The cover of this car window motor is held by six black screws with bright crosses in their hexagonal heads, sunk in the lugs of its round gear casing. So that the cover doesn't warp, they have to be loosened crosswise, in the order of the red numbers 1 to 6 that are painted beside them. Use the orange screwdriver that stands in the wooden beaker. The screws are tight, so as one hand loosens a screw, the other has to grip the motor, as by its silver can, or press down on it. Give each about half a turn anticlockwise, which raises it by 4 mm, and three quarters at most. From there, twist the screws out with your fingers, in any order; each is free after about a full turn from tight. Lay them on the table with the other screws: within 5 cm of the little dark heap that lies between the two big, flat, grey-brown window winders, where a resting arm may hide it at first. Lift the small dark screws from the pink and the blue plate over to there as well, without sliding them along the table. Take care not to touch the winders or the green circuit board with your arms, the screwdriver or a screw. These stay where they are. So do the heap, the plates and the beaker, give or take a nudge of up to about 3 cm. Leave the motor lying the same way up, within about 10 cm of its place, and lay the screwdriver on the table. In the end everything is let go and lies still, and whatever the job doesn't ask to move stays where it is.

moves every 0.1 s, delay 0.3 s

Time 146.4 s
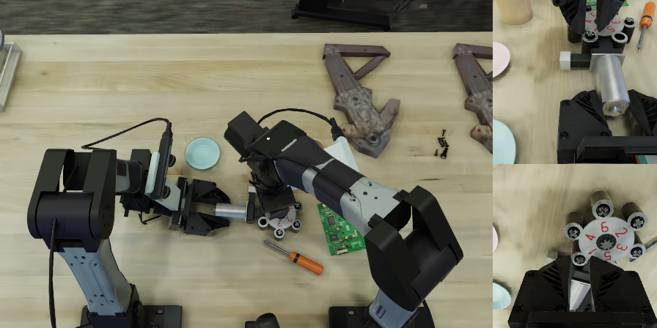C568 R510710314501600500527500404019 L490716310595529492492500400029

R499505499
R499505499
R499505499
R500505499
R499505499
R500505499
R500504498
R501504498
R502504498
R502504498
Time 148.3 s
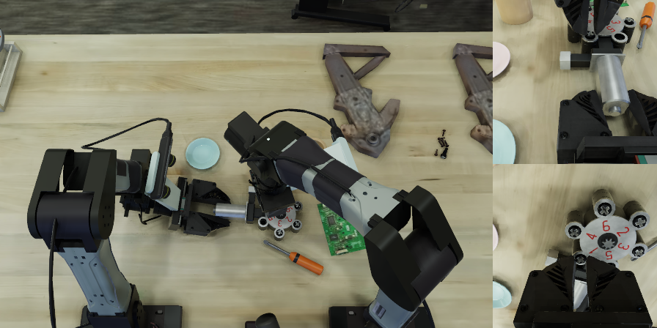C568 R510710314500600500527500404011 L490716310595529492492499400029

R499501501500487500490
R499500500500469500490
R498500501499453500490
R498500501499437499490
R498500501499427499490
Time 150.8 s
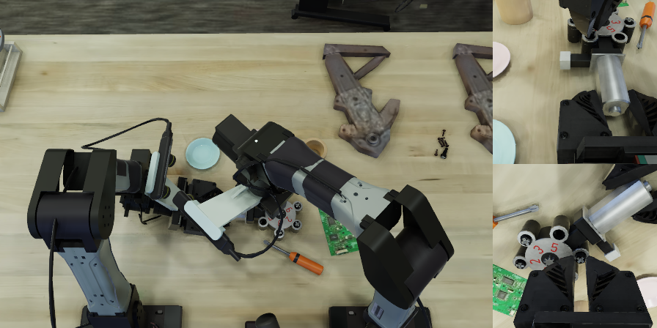C568 R508709313500600498423502564011 L490716310595529492492500400029

R501456502503489500490
R501440502503494500490
R509443504504502500490
R519454501504510499490
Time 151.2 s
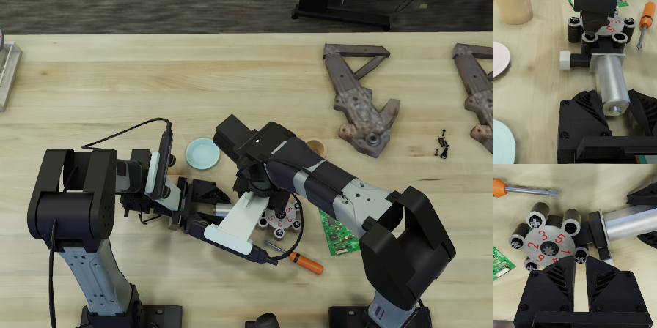C568 R508707313501600498407502536011 L490716310595529493492500400029

R545472503506528496490
R561482511509545496490
R576487520515561499490
R582490526519569501490
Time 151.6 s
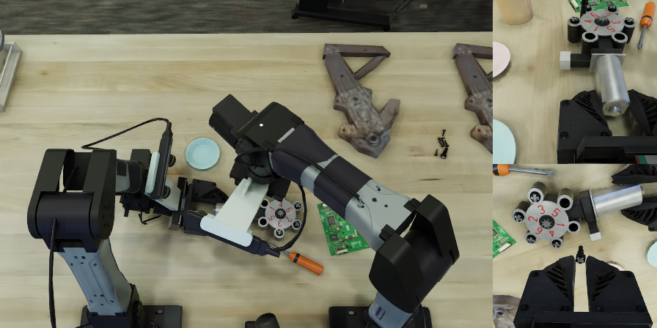C568 R508694316500600502408499538011 L490716310595529493492500400029

R581490532524574505490
R578489537528575507490
R577489539530575511490
R576489540532574514490
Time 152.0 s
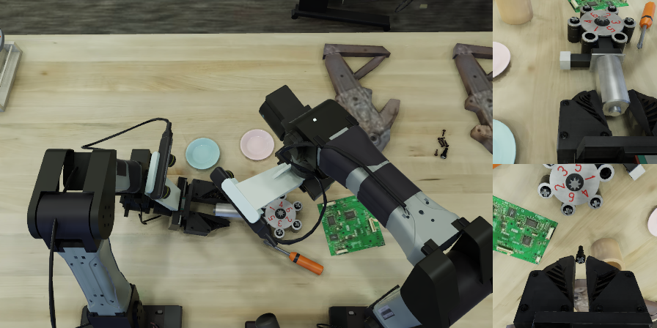C568 R532693321507599510443496582011 L490716310595529493492500400029

R576488542535573517490
R575487544537572519490
R575485546539570523490
R575484548541568525490
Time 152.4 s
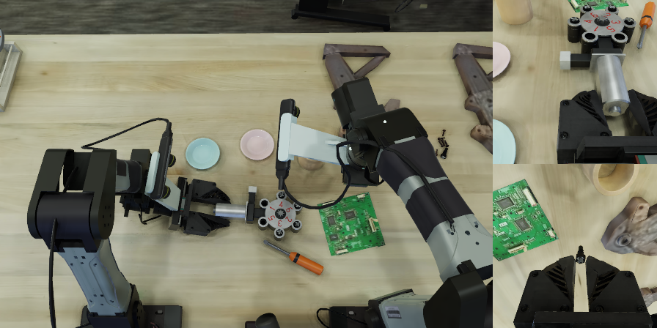C568 R559693329514596524517474595011 L490716310595529493492500400029

R573489548544566528490
R569493549546563530490
R556506547545555530490
R547516546543549529490
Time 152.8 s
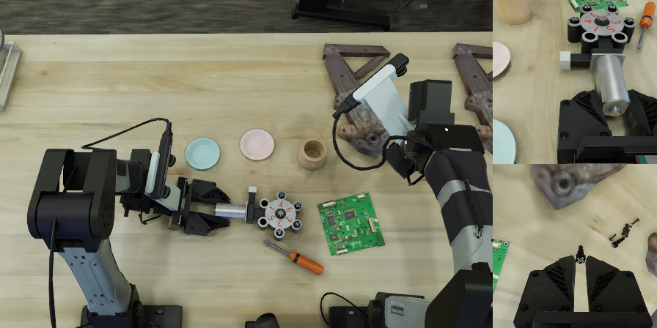C568 R586695338522590538580461546011 L490716310595529493492500400029

R529521540536536523490
R517517536532527518490
R510503534526516509490
R509495532522509503490
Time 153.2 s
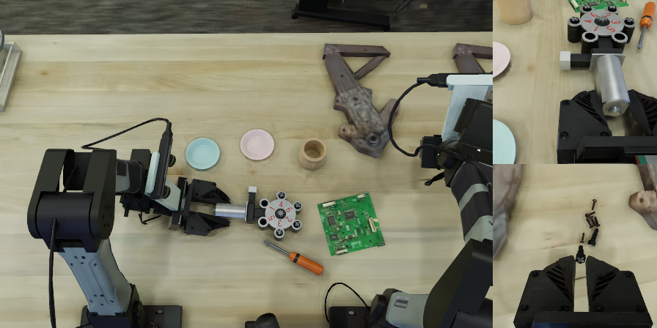C568 R605705343526583550596481481011 L490716310595529493492500400029

R506494525516504501490
R504495517511502500490
R502495512508501500490
R502494509506501500490
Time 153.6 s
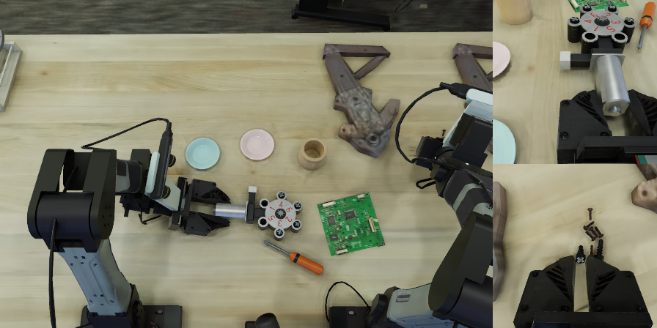C568 R607713349526577559593496463011 L490716310595529493492500400029

R501494507505501500490
R501494507505501500490
R501494507505500500490
R502494506505500500490
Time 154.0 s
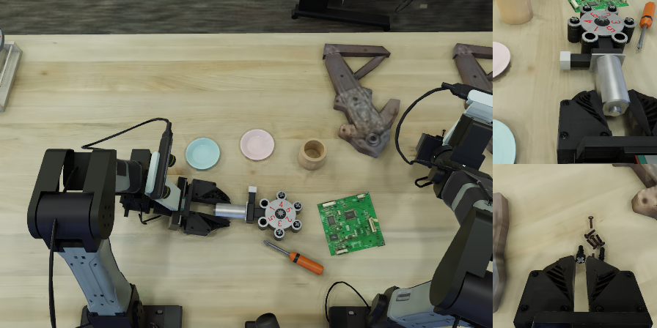C568 R608713350527574561592498462011 L490716310595529493492500400029

R501494506504500500490
R502494505503500499490
R503495504
R502496503
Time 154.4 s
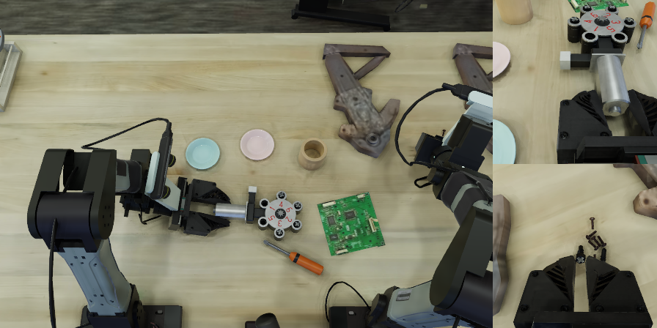C568 R607713351526573563592500462011 L490716310595529493492500400029

R502497501
R501498500
hold
hold
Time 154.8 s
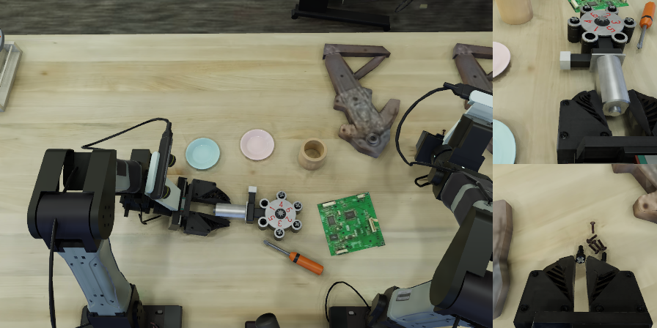C568 R608712352527572564592500462011 L490716310595529493492500400029

hold
R501501500500500500506
R501502500
R501503500500500500509
R500504500
R499504500500500500514
R499505499499500500507
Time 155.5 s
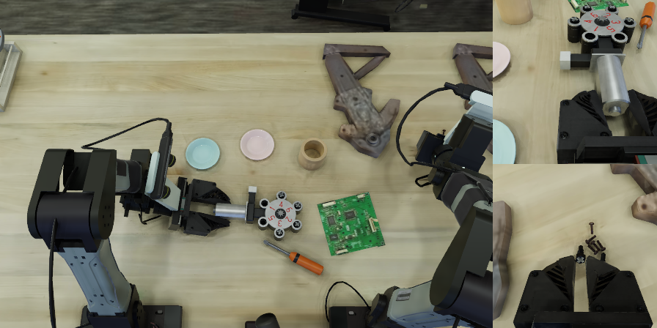C568 R608711352527571564592500461011 L490716310595529493492500400029

R498505499
R498505498
R498505498
R499503498
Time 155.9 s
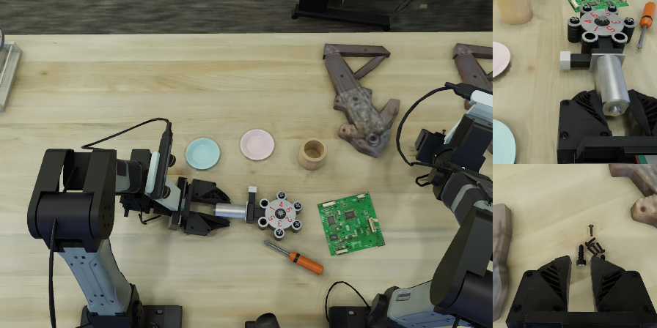C568 R608711353527571565592500461021 L490716310595529493492500400029

R500502499
hold
R500499500
R499487500
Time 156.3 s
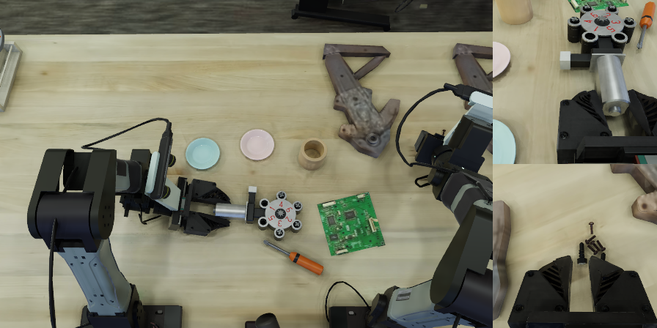C568 R608712352527571564592500461019 L490716310595529493492500400029

R500475500
R493467496498501502500
R487457495498503504500
R468463484492507510500
R450478470485511516500
R434493455476515521500
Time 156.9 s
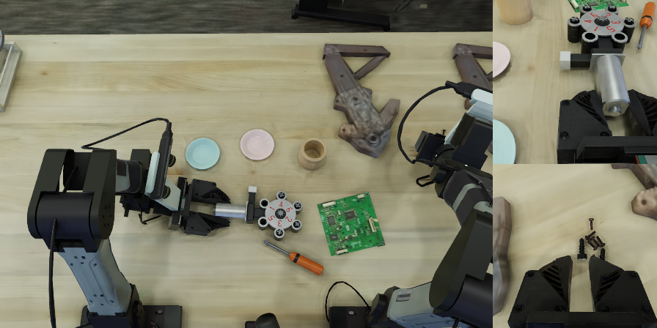C568 R607710351526574562592501461019 L490716310595529493492500400029

R428501443471520523500
R426502436468524522508
R428501432466526521508
R429501430466528518505
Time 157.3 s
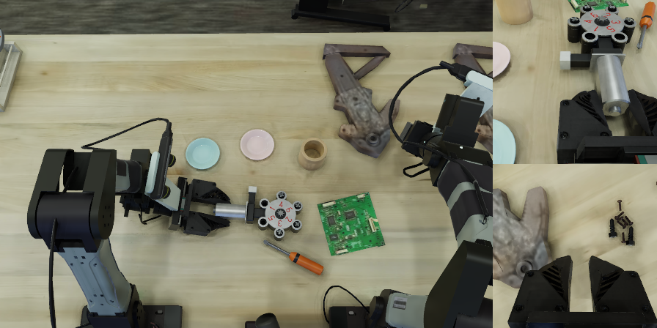C568 R591702348518583553589509456019 L490716310595529493492500400029

R431503429466529516500
R428503427470529513500
R428500429475530510500
R428497432482530506500
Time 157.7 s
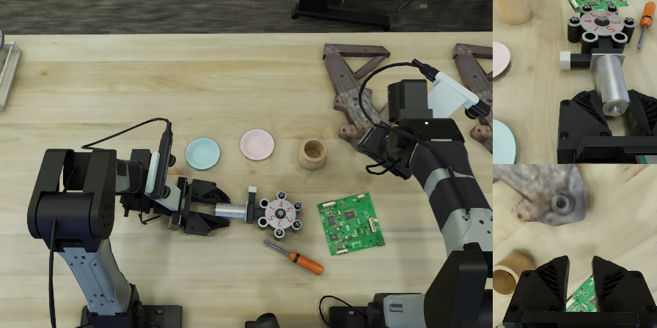C568 R566702334506596526577512438026 L490716310595529493492500400029

R430495436488531503500
R437495441492530500500
R445495445494530499500
R463501456495527498500
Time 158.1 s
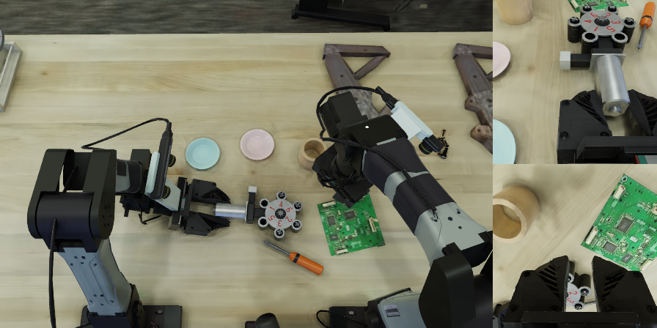C568 R540704317498600506563506422026 L490716310595529493492500400029

R477507466495524498500
R493511479496518497500
R502514486496513496500
R507512490496508496500
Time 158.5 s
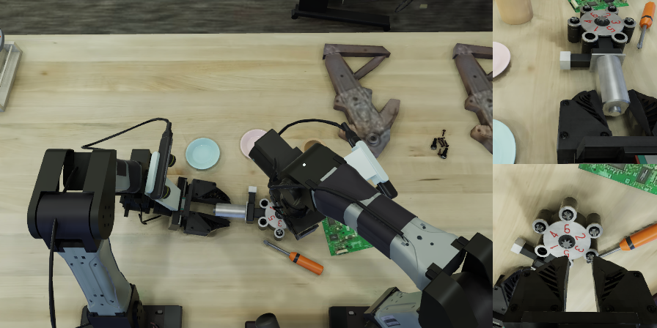C568 R518704303496600503547504412026 L490716310595529493492500400029

R507509491497504496500
R508507491497502496500
R509506491497501496500
R510506490497500496500
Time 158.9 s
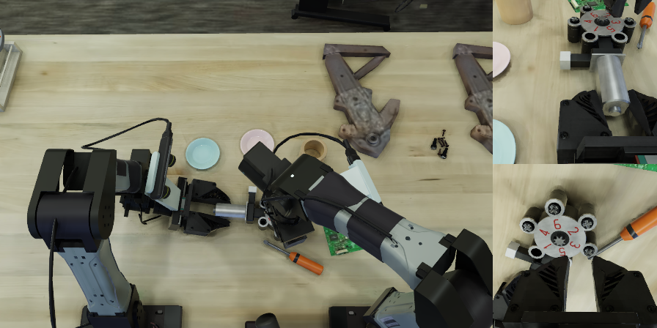C568 R516708301496600502535504406026 L490716310595529493492500400029

R510505490496500496500
R510503490496500495500
R510503490497500495500
R510503490497500495500
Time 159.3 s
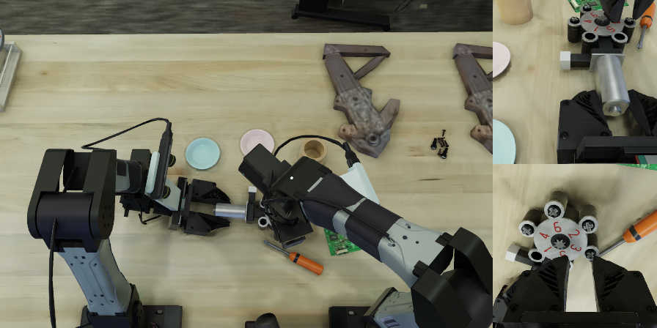C568 R515709301496600503534504406026 L490716310595529493492500400029

R510503490496500495500
R510503490496500495500
R510503490497500495500
R510502491497500495500
R510502491497499496500
R510502492497500496500
R510502492497500496500
R509502493497500496500
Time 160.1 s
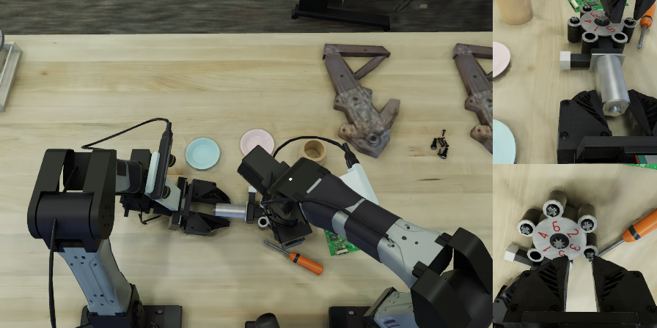C568 R515709300496600503534504406026 L490716310595529493492500400029

R507502494497500497500
R500499502
R498498503
R498498503
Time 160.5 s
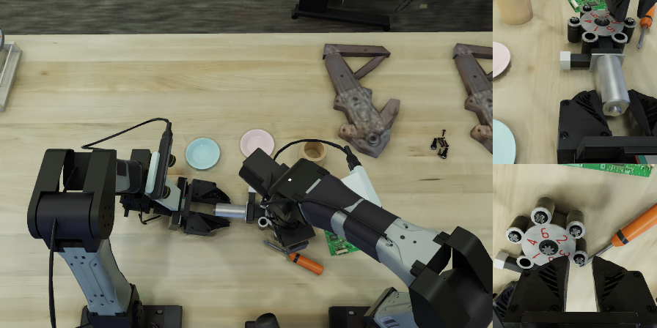C568 R518710298500600499534499406026 L490716310595529493492500400029

R498498503
R498498503
R498498503
R498498504
R497498504
R496498504
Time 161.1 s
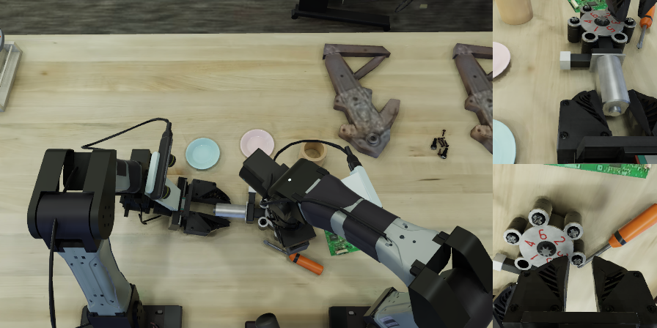C568 R518710297501600499534498406026 L490716310595529493492500400029

R496498503
R496494504
R497491504
R496488504
R497487503
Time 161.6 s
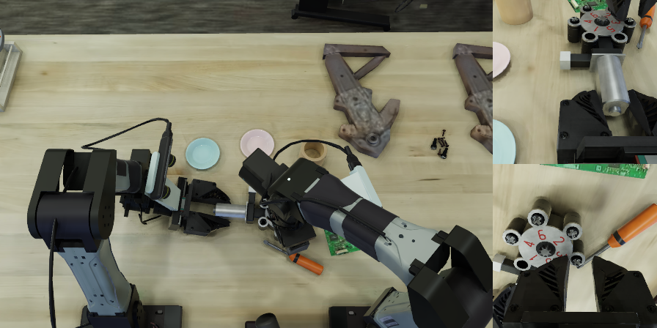C568 R518710297501600498534498406026 L490716310595529493492500400029

R497490502
R498493502
R497495503502499502500
R497495504503499502500
